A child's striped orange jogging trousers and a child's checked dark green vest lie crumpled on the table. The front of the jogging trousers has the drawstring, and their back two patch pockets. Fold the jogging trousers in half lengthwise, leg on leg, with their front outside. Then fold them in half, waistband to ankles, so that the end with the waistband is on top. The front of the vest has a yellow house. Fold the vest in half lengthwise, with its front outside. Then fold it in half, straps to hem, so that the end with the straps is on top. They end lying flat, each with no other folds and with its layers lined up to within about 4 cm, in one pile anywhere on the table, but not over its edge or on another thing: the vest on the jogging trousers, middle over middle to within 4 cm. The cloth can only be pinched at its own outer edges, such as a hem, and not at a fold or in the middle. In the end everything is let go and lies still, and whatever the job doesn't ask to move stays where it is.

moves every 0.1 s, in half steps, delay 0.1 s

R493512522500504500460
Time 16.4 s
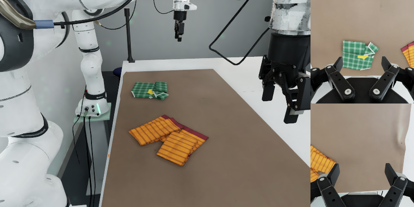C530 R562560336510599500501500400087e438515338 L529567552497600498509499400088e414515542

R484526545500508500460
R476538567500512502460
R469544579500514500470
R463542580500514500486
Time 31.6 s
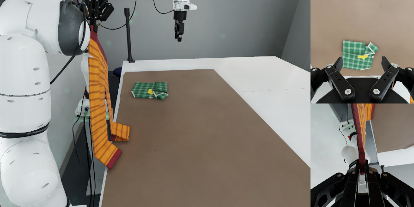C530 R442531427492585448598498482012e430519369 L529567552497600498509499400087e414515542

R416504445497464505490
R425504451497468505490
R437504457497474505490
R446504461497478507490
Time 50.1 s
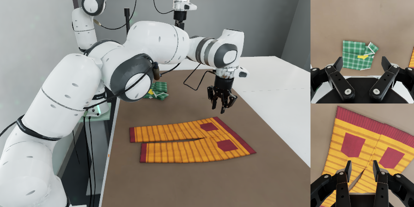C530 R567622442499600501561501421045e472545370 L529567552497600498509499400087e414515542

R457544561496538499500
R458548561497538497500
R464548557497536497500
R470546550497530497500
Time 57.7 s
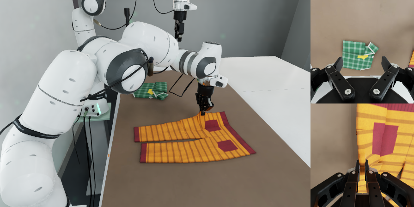C530 R556632455501600505532505405012e467542373 L529567552497600498509499400087e414515542

R504380409522500514490
R506392400524500515490
R506414402526502515490
R505432406528502514490
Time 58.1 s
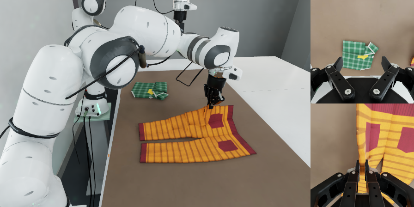C530 R559618443498599514532514406012e464534364 L529567552497600498509499400087e414515542

R502446418525502513490
R501466422530502514490
R501480424534502515490
R500488430534502515490
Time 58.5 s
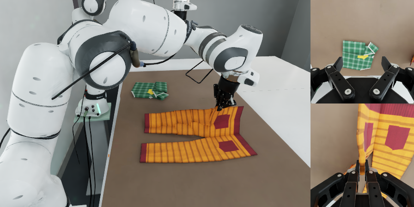C530 R564611427492596528530529409012e463530355 L529567552497600498509499400087e414515542

R504500429536504514490
R505510433538504514490
R505512441538504512490
R508524445537504510490
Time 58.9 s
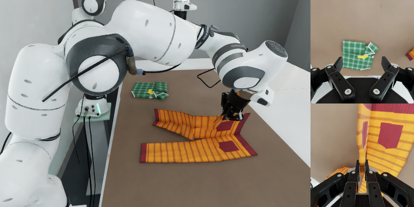C530 R566615415487589543526545415012e465530348 L529567552497600498509499400087e414515542

R513532450537504510490
R515536458537504510490
R518546463537504510490
R519552467535502508490
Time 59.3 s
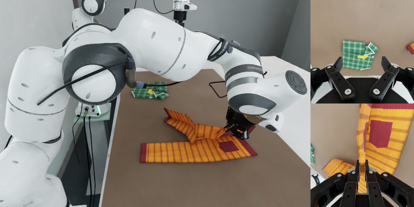C530 R568622405484581557522559422012e467531342 L529567552497600498509499400087e414515542

R518550471533502509490
R516546480528502508490
R514536491524502507490
R514524497521500503490
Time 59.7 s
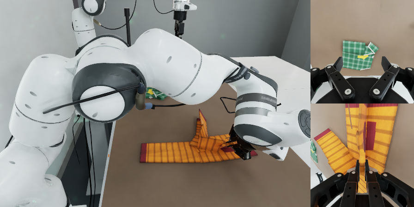C530 R569635398482573566519568429012e473537337 L529567552497600498509499400087e414515542

R515514503519500502490
R516504507517500502490
R518500508515500501490
R518498508513500501490
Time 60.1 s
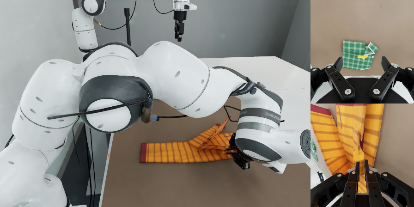C530 R569641396481570569518572433012e476540335 L529567552497600498509499400087e414515542

R516498507513500501490
R513502505513500501490
R513508503513500501490
R513512501511500504490
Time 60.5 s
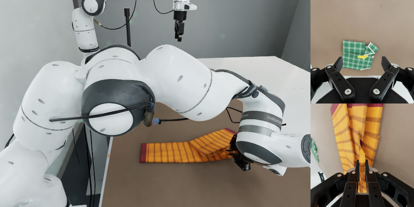C530 R570642396481568571518573434012e477541335 L529567552497600498509499400087e414515542

R513510501509500502490
R511508502509500502490
R509506502507498503490
R509506502507498503490
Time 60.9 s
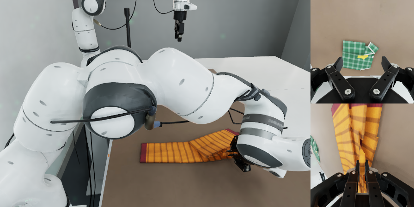C530 R571642396481567572517574435012e478542334 L529567552497600498509499400087e414515542

R509504502507498503490
R509504502506498501490
R507504503
R506502501
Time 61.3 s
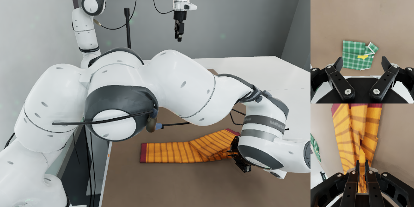C530 R571643396480566573518575437012e479543334 L529567552497600498509499400087e414515542

hold
hold
hold
hold
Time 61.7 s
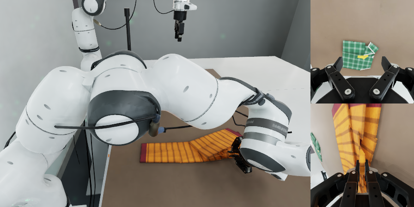C530 R572643396480564574518577438012e480544333 L529567552497600498509499400087e414515542

hold
hold
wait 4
R498498500500500500528
R498498500500500500528
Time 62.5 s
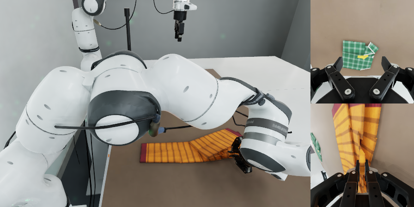C530 R572643396480564574518577438012e480544333 L529567552497600498509499400087e414515542

R498498500500500500528
R498498500500502500518
R500496500500502500505
R500494500
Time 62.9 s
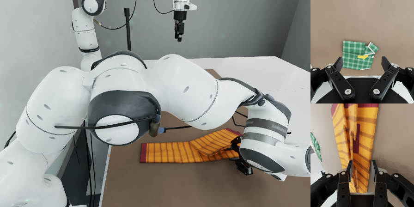C530 R572644396480564574517576438040e480544333 L529567552497600498509499400087e414515542

R500492502
R500492502
R500492502
R500492502
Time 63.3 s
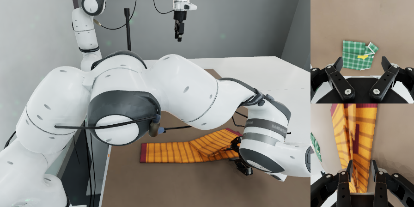C530 R572644396480565574517576438040e480544333 L529567552497600498509499400087e414515542

R500492502
R498494502
R501474494
R503454485
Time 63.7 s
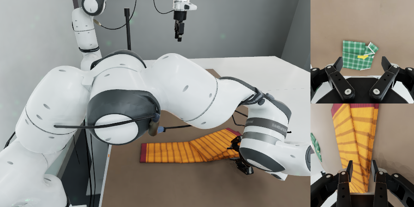C530 R572643396481565574518576438040e479544333 L529567552497600498509499400087e414515542

R508424488498498500500
R510400491
R510416500492488492500
R510444506487478480500
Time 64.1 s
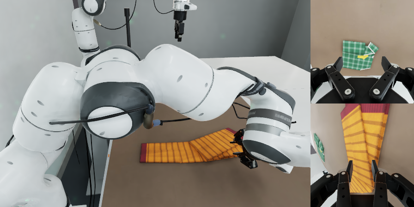C530 R574633395482565574520576438040e477541333 L529567552497600498509499400087e414515542

R505474511482470473500
R503492520479464470500
R508500525478462466500
R512500526477464462500
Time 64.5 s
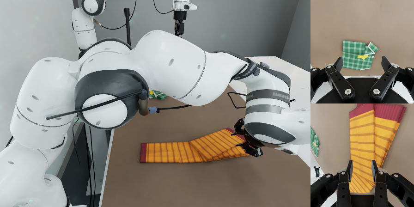C530 R574626398482572567537568437040e474538336 L529567552497600498509499400087e414515542

R516498527477464462500
R516496527477464462500
R514496527477464462500
R517496529477464460500
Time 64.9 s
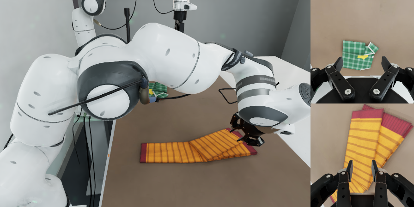C530 R575626402486580558556555438040e473536340 L529567552497600498509499400087e414515542

R517498531477464460500
R513500532477464462500
R511504530477464462500
R511504528477464462500
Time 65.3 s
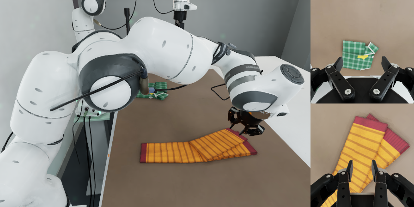C530 R578624409494588547577534446040e471535345 L529567552497600498509499400087e414515542

R511506528475464463500
R511506528475464463500
R511508530476462467500
R511508532477458470500
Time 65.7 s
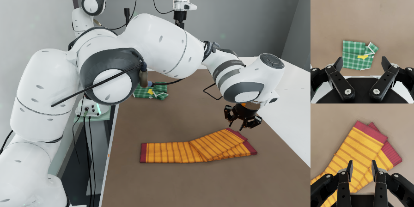C530 R580624415504592538590514458040e469534349 L529567552497600498509499400087e414515542

R514512534478454476500
R519514537477452481500
R526518541478450485500
R533522546478450486500
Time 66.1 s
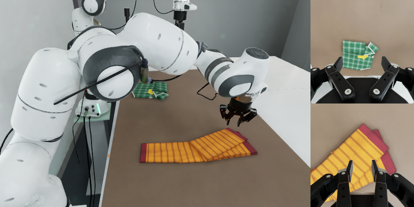C530 R579625421508595530597499478040e469534352 L529567552497600498509499400087e414515542

R535528547479450490500
R537532547479450490500
R537534547477450491500
R538536549477448491500
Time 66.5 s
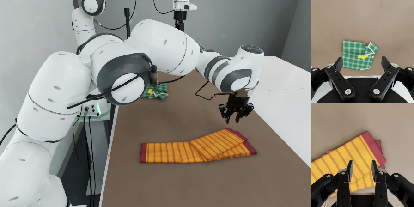C530 R581627428508597523600492503040e473539356 L529567552497600498509499400087e414515542

R538536549477448491500
R537534547479452490500
R532528534482464494500
R531524528484470493500
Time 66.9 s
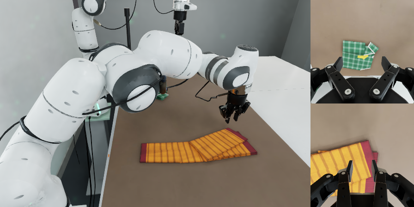C530 R583631435507598517595488528040e477547362 L529567552497600498509499400087e414515542

R528522522484472493500
R525520519486474493500
R522520517487476495500
R519516512489484496500
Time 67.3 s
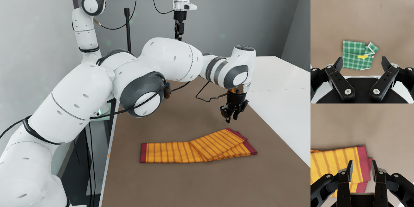C530 R585633439509599513591487540040e480552365 L529567552497600498509499400087e414515542

R519516510489484496500
R519516510487484497500
R517518512487482495500
R518518514487484495500
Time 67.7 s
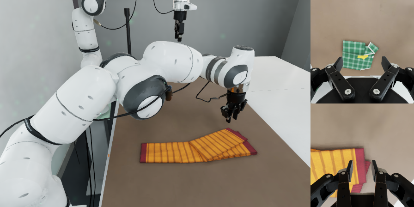C530 R586634441509599511587487547040e481555367 L529567552497600498509499400087e414515542

R516516509489488496500
R515514503491492498500
R514512497491494498500
R513510495491496498500
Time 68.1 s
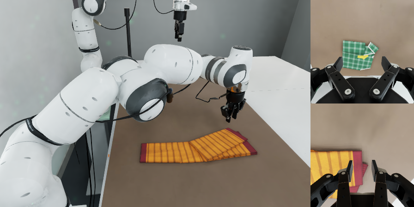C530 R587635443509599510585487551040e481558369 L529567552497600498509499400087e414515542

R511510495491496498500
R509510496491496498500
R510508500493498497500
R509504502
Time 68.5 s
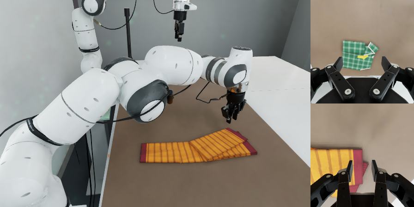C530 R587636442510599508584488553040e482559370 L529567552497600498509499400087e414515542

R507500503
R504496499
R502494498
R499496496
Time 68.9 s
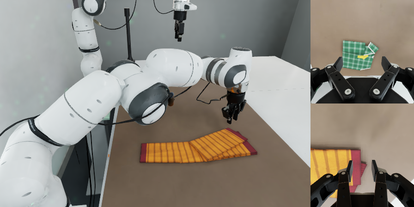C530 R588637443510599507584488553040e482561371 L529567552497600498509499400087e414515542

R499498496
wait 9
R496516499
R496534499
R498532500
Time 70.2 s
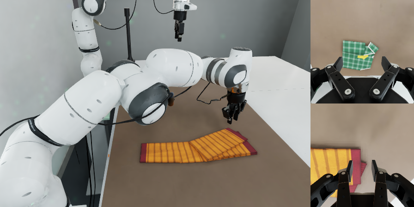C530 R588637442510599506584488553040e482561371 L529567552497600498509499400087e414515542

R502536502
R507536505
R510536506
R510532506
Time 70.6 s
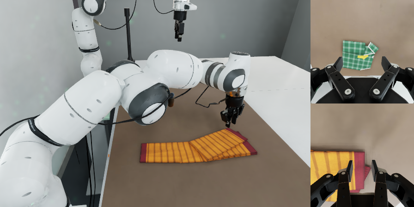C530 R587642441509599505584490554040e482561371 L529567552497600498509499400087e414515542

R512530508
R512528508
R514526507505502497500
R514528507505502497500
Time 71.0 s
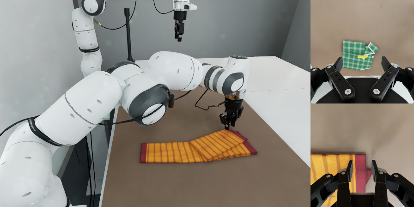C530 R586645441509600505584490554040e483562371 L529567552497600498509499400087e414515542

R514528507
R514522507
R513518505505502497460
R512516506503502497460
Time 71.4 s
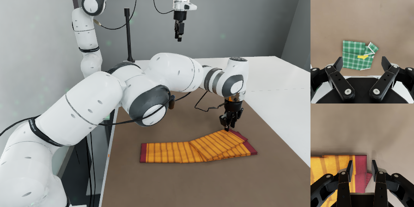C530 R587647442509599505583490554039e483562371 L529567552497600498509499400087e414515542

R511516504503502497461
R511518504504502499478
R511514504503502497489
R511514504504502499489
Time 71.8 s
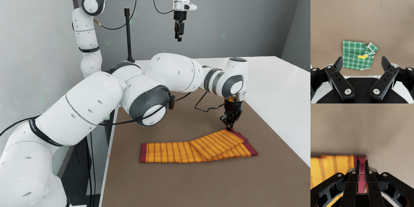C530 R587647442510599505583489554011e483563371 L529567552497600498509499400087e414515542

R507514503504500499489
R504514501
R500512502
R496512501
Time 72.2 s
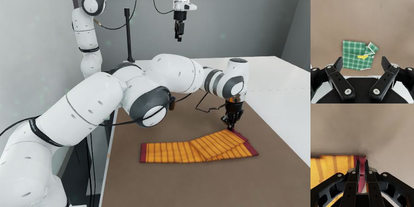C530 R589648442511599507584487553011e483563371 L529567552497600498509499400087e414515542

R495512503
R495512503
R495512503
R494512501
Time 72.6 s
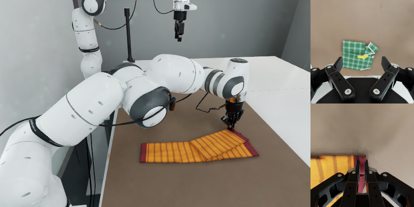C530 R589648442511599507584487553011e483563370 L529567552497600498509499400087e414515542

R496512501
R496512501
R496512501
R496512501
R496512501
R496512501
R496512501
R496512501
R496512501
R496512501
R487492497498502502490
R480474492
R468442487500506502490
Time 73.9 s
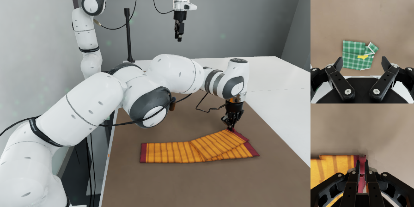C530 R589648442511599507584487553011e483562370 L529567552497600498509499400087e414515542

R456412479500508502490
R444382472500508500490
R437362467498508500490
R428356463498510500490
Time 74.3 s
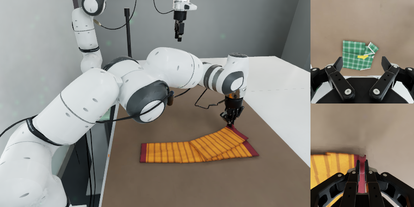C530 R587642441512599508586486550011e482558369 L529567552497600498509499400087e414515542

R424360462498510502490
R421366461499510504490
R421372461499510506490
R426386466501510506490
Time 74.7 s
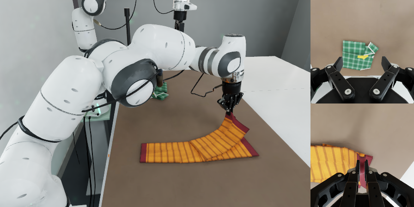C530 R580621437515599506588484545011e474543364 L529567552497600498509499400087e414515542

R434398470501510506490
R446430478501508506490
R457456483503504505490
R467476489504502507490
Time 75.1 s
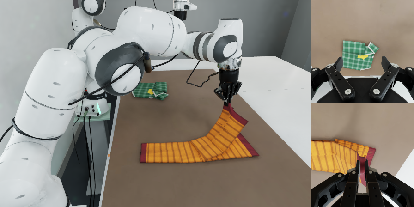C530 R575609434516599505589484542011e468536361 L529567552497600498509499400087e414515542

R473484492504502507490
R476482493504502507490
R479480497505502505490
R480478494
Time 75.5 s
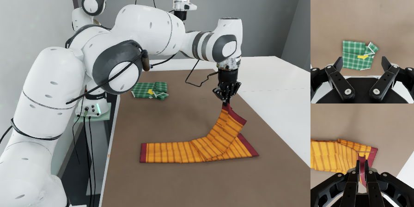C530 R573609434514599505590485541011e466534360 L529567552497600498509499400087e414515542

R484482493
R488488494
R493496497
hold
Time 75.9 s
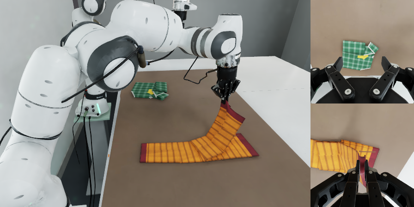C530 R571605433513599506590485540011e465532359 L529567552497600498509499400087e414515542

R502506502
R504506501
R507502503
R507500503
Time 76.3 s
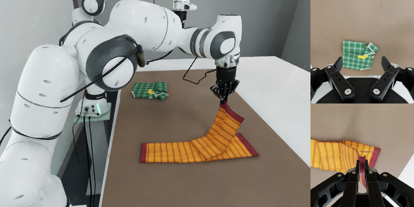C530 R570606433513599506590486540011e464532359 L529567552497600498509499400087e414515542

R507500503
R507500505
R507500505
R505500505
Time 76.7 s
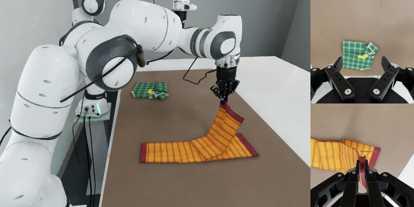C530 R570606432513599506590486541011e464532359 L529567552497600498509499400087e414515542

R485488497502504498490
R464476488501508496490
R441462476503512493490
R420450465500516492490
R415452460500516492490
R408452455500518492490
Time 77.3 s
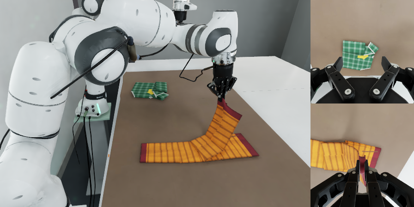C530 R565601432515599507591484538011e458527357 L529567552497600498509499400087e414515542

R405454452500520492490
R416462454500520492490
R411466453500520490490
R409468453502522489490
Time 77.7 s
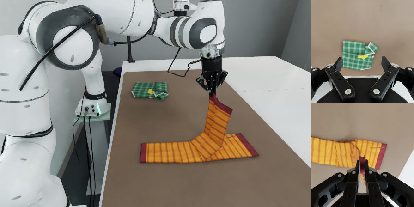C530 R554594428518598507593481533011e445519353 L529567552497600498509499400087e414515542

R416472454502520489490
R409478453502522489490
R405484452501522487490
R412490456501522487490
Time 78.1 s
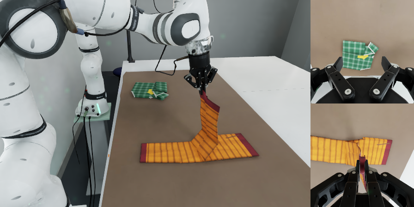C530 R544590425521598506594478527011e433515350 L529567552497600498509499400087e414515542

R408500457503520485490
R405508460504518483490
R411512463504516483490
R408520464504516481490
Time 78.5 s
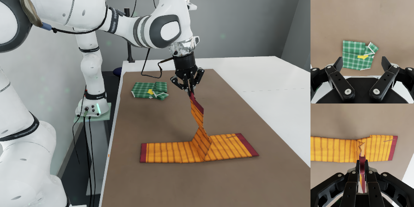C530 R530591421527596506594472520011e417513347 L529567552497600498509499400087e414515542

R406526466504516481490
R415526470504516481490
R414530473504516481490
R416532472506516480490
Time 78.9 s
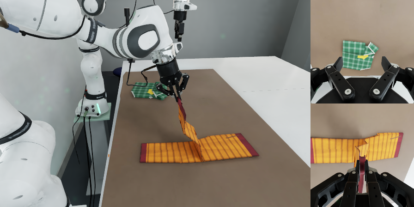C530 R518596419534594504593466516011e403513344 L529567552497600498509499400087e414515542

R424530474506516480490
R424534472506516480490
R426538474505514478490
R433534476506514480490
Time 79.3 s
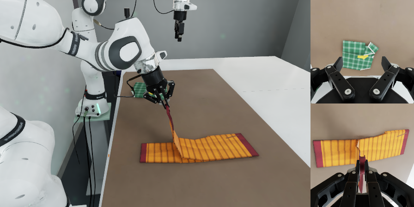C530 R507603417540591503591460511011e391516342 L529567552497600498509499400087e414515542

R435540476505512478490
R437544477505510478490
R446542479506508480490
R448548479505508478490
